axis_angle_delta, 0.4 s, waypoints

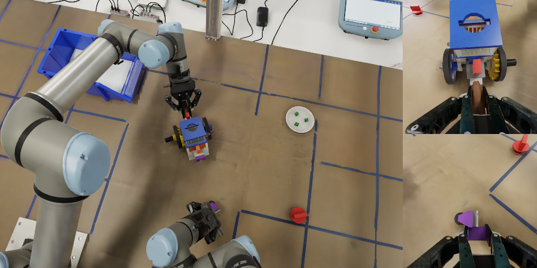R 271 -152 38, 34 -35 -87, -73 -69 -1, 34. L 608 11 58, -59 -28 -76, -42 91 0, 23. Camera 256 -122 972, 30 7 -95, 22 -98 0

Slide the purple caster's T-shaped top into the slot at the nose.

right position: 0.0 0.1 -1.7; rotation: 0.30 0.90 -0.32 0.3; gripper: 0.9
left position: 0.1 -0.4 0.1; rotation: -0.04 0.19 -0.98 2.8; gripper: 0.0
